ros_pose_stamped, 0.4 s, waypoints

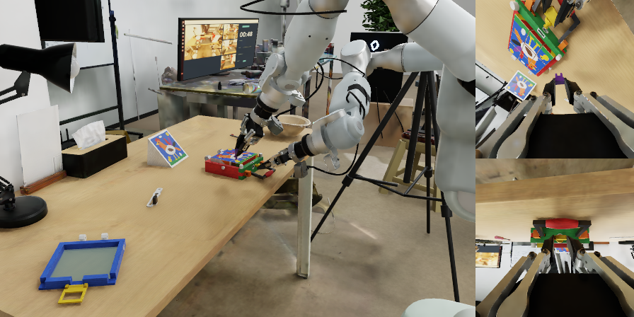R 555 -5 32, 85 -10 -52, 11 99 -1, 27. L 598 87 104, 54 -7 -84, -59 69 -43, 17. Camera 121 1120 484, 40 -86 -33, -91 -42 0
right_pose: {position: {x: 0.5554, y: -0.0047, z: 0.0315}, orientation: {x: 0.047, y: 0.869, z: -0.032, w: 0.491}}
right_gripper: {position: 0.0272}
left_pose: {position: {x: 0.5984, y: 0.0865, z: 0.1043}, orientation: {x: -0.370, y: 0.885, z: -0.141, w: 0.244}}
left_gripper: {position: 0.0173}

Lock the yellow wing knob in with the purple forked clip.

right_pose: {position: {x: 0.5542, y: -0.0059, z: 0.0292}, orientation: {x: 0.050, y: 0.871, z: -0.032, w: 0.488}}
right_gripper: {position: 0.0167}
left_pose: {position: {x: 0.5964, y: 0.0414, z: 0.1033}, orientation: {x: -0.209, y: 0.951, z: -0.076, w: 0.215}}
left_gripper: {position: 0.0038}
